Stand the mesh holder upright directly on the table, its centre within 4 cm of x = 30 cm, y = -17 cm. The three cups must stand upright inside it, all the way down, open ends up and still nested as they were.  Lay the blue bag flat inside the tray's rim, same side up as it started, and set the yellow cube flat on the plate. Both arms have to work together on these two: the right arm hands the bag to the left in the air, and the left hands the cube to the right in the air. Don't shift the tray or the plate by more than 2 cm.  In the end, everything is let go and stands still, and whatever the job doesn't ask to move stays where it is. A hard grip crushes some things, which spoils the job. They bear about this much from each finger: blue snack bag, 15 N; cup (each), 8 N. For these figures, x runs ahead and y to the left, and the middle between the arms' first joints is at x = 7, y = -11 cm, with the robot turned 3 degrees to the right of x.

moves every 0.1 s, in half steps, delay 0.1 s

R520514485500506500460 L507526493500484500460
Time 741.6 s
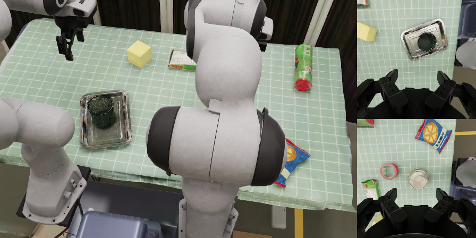C554 R538708447499600499481499402085e514624332 L417711472497600496479495402085e393623359

R542526469500510500460 L512552486502468500460
R578552442500520500460 L521586479502448500460
R607574419502526498463 L526614472502436498466
R621592403504530497479 L526630468500428498481
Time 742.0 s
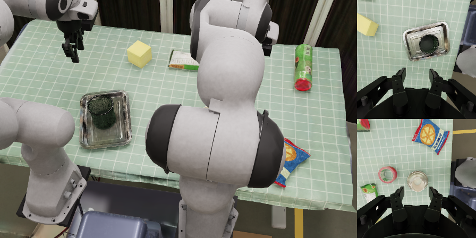C554 R544711444499600498475497403049e513624332 L418716471498600497494497400046e394623359

R620600397504530497488 L522634470500426498492
R612606398504528497500 L517634475500424498500
R607610403504528497500 L515634480498424498500
R600618412504528497500 L511626482498430498500
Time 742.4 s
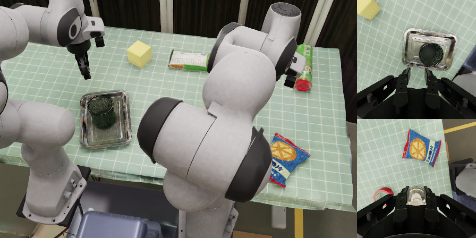C554 R563726430499600498459498409033e510624332 L422733467500600499530499405032e397621362

R597628417502528498500 L510618484498436498500
R590642426500528498500 L507584491496456499500
R587654430496528501500 L505554493496474499500
R570646441494524503500 L504528497496486499500
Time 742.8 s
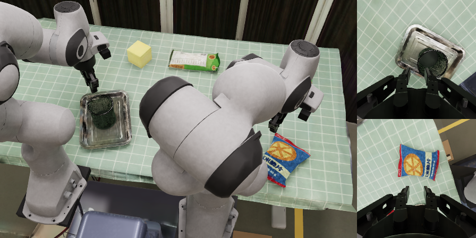C554 R576742419501600503444503417033e509622338 L423748465500600499555499417032e401618370

R557634451492520503500 L502514500498490498500
R539594466490510503500 L504510499498494498500
R525558478492504501500 L504510499500494498500
R518528487494500501500 L504508499
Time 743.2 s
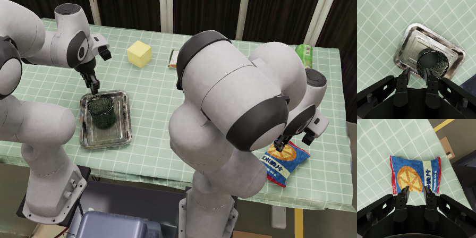C554 R583759413499600502435501424033e521616354 L423749465501600499558498419032e402618372

R515508494 L502508498
R512502496 L500508498
R509504495 L500506498
R505504493 L500504498
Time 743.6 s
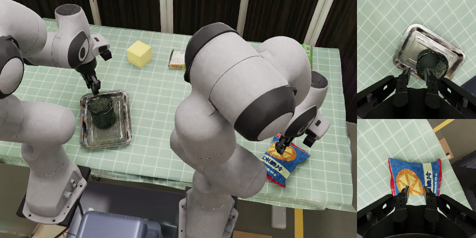C554 R584760413499600501435500424033e524615358 L424750465501600499559498420032e403617373

R505506493
R503506495
R504506497
R502504498
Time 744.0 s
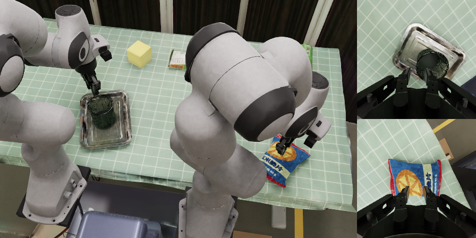C554 R585760412499600501435500424033e524615358 L424751465501600498560498420032e403617374

hold
hold
hold
hold
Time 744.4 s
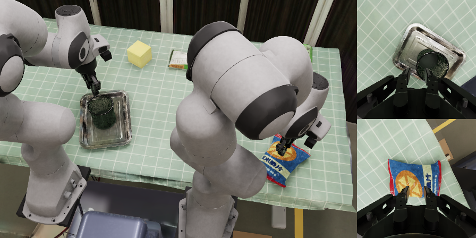C554 R585761412499600500435499424033e525615359 L424751465501600498560498420032e403617374

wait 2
R500528502 L498528502
R500558502 L497556505
R498574500 L496572503
R493582497 L498580498
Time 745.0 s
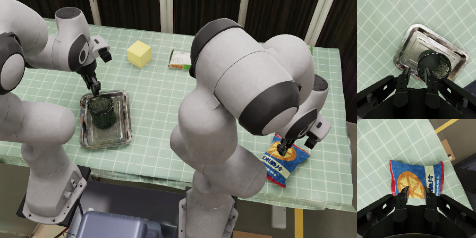C554 R586763412501600501436502423033e528615362 L423753466501600501560500420032e403617376

R490566500 L502566498492500499500
R492546503 L502550502494500499500
R495524507 L503530504
R500508510 L503514508
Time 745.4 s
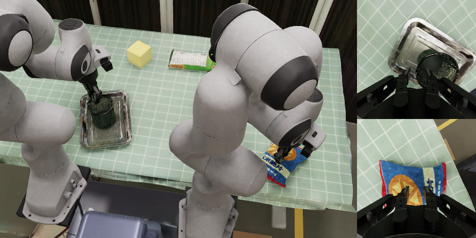C554 R585773411500600499436499423033e537616374 L423762464501600499560499420032e405615388

R500500510 L503504510
R497498509 L504500512
R495498509 L504500512
R495498509 L503500510
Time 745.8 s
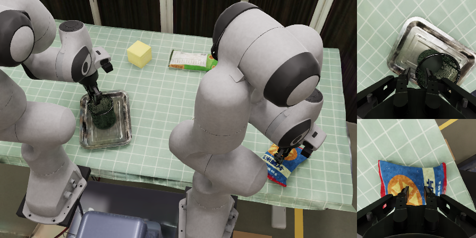C554 R586774411500600499436499423033e538617376 L423763464501600499560499420032e405615390

R495500507502502500479 L503502506498502500468
R495500507500500500479 L502504502496502501468
R496500503500500500479 L500504500496502501471
R494500499500502500494 L500502498498502500486
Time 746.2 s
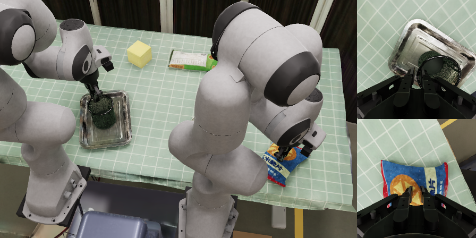C554 R586774412500600500436500423015e538617376 L423763466501600499560499420009e405615391

R493502497
R493502497 L497502496498502500495
R493502497 L497502496498502500495
R493502497 L497502496
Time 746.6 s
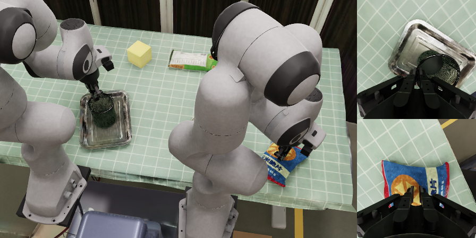C554 R586774412500600500436500423012e538617376 L423763466501600499560498420005e405615391

R495502497 L497502496
R495500497 L497502496
L497502496
R498488498 L497490496
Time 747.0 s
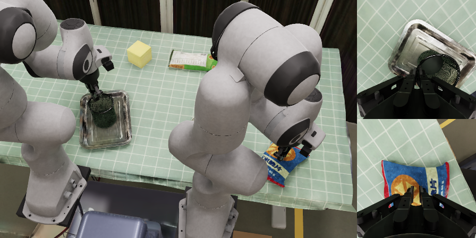C554 R585774412500600500435500424012e538617376 L423763466501600499559498420005e405615392

R498476500 L497480496
R496436503 L501448496
R494396503 L504414497
R490372512 L519394495506500499496
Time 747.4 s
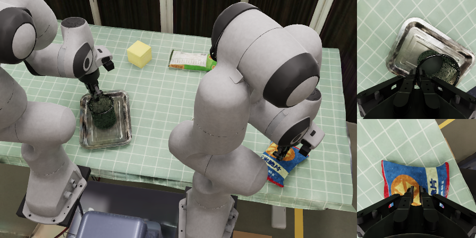C554 R584772412500600498435498424012e536616373 L424762464501600494559495420005e405615390

R489356522 L533384493512500500496
R495386519505498495500 L529406492514498500496
R499422508503498495500 L523436491514496500496
R506456497 L515462492512494498496
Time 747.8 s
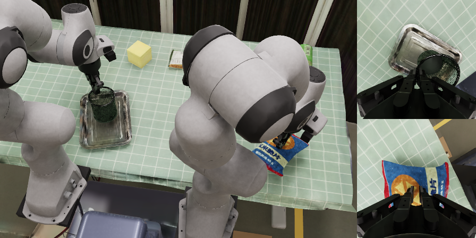C554 R582758415498600500435498424012e523616357 L427751464501600493557494418005e404616378

R507478491 L507480493510494499496
R508486489 L505486491508494499496
R508486489 L505488491508494499496
R509486493 L503486493508496499496
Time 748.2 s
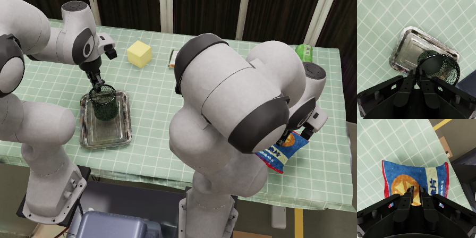C554 R581755416498600500435499424012e520616353 L428749464501600495558495419005e403617374

R508484497 L502484498508498499496
R506486501 L500484502508498499496
R505488503 L499488504506498499496
R502494502 L499494504
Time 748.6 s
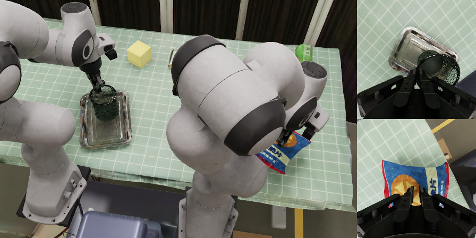C554 R582754414499600499435499424012e519617352 L428747463501600497559497420005e402618371

hold
hold
R500504500 L502504502
R500504500 L502504502
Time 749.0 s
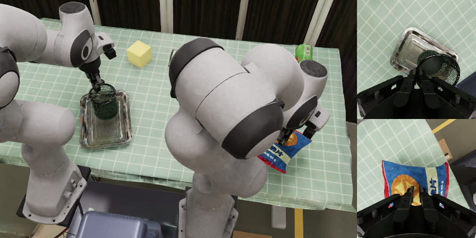C554 R582753415500600500435500424012e518617350 L428747463501600499560498420005e402619368

R500504500 L502504502
R500504500 L502504502
R500504500 L502504502
R500504500 L502504502
R500504500 L502504502
R500504500 L502504502
R486486512500496500500 L527504488498492500496
R473470524500492500500 L549504476498482500496
R460450540500486500500 L594502452500466500496
R449432554504484499500 L625502433500454502496
R441422563506482499500 L645500418501446504496
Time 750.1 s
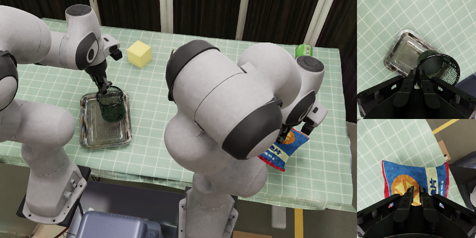C554 R580751416500600497439497421012e517617349 L436747459503600497569496428005e402619368

R433422567508482501500 L651496415503444504496
R425428568509482503500 L652504419502442502496
R423434568507482503500 L650514423502442500496
R422442570507482505500 L617548444502454500496
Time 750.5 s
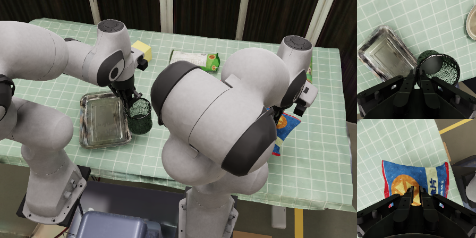C554 R572742425502600497447498415012e513620342 L458748445502600499587498451005e403620365

R420446571507482505500 L589582462498466500496
R418454573505482505500 L554588482496480499496
R416458573505482505500 L530582496491490497496
R414464576505482505500 L517558506491496497496
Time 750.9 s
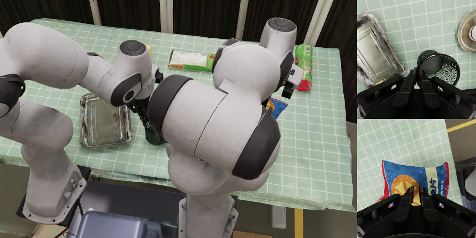C554 R564736433502600498454499411012e513621339 L470756438501600503594500466005e408618371

R412470576503482506500 L512536512494498499496
R413478578503482508500 L512516512
R413486580501482508500 L510504515
R413494582499482508500 L508498513
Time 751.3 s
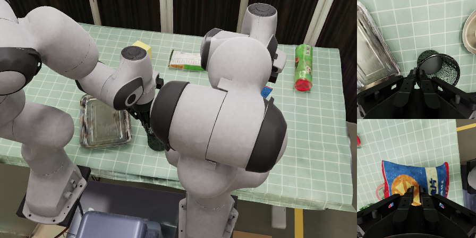C554 R552730444503600500464502407012e516620340 L471764437503600498595496470005e414617384

R413498584497484509500 L504500512
R414502588497484509500 L504500512502504502527
R412502590499482506500 L504500514502504502527
R413502592499482506500 L504500512502504502527e510502499
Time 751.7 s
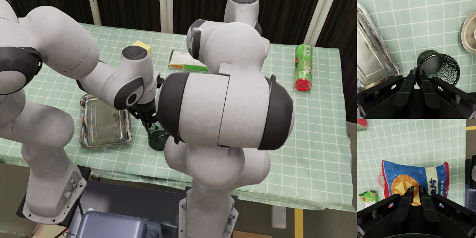C554 R541729453503600500473501404012e518618346 L472763437503600499595497469012e414617384

R411502592499482508500 L503500508500502502514e510502499
R411502594501484508500 L502470502
R411502594501484508500 L500436500
R411502594501484508500 L495400519495500482500
